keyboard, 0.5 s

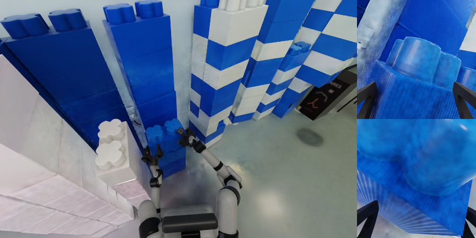R 4 902 626, -49 60 63, 58 -31 75, 90. L -211 885 530, -9 -43 90, 90 -42 -11, 90. Camera 1546, -2 75 67, 100 3 0

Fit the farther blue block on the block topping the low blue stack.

R> f25 w1 e1 L> d1 f26 x1
